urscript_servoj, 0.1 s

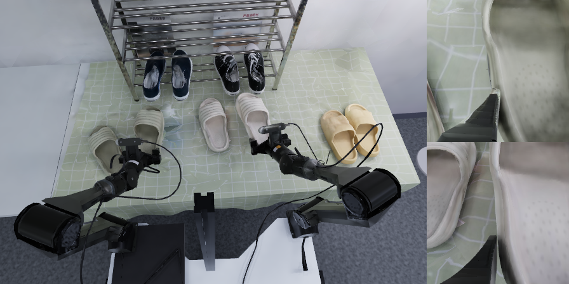R joints 24 76 -17 31 -19 -19, 291 -207 86, 75 15 -64, 18 -98 -1, 88. L joints -22 70 -13 -34 -18 15, 274 229 87, 76 -12 -64, -8 -99 9, 80. Camera -148 11 907, 47 -3 -88, -7 -100 0
servoj([0.4242, 1.3245, -0.2931, 0.5385, -0.3319, -0.3381]) # right
rq_move(32) # right
servoj([-0.3770, 1.2196, -0.2187, -0.5939, -0.3157, 0.2590]) # left
rq_move(53) # left

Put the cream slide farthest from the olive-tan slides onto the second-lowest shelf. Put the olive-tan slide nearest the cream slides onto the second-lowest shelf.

servoj([0.3406, 1.1791, -0.3445, 0.5680, -0.1334, -0.4448]) # right
rq_move(133) # right
servoj([-0.3470, 1.1253, -0.3172, -0.5387, -0.1169, 0.3194]) # left
rq_move(152) # left
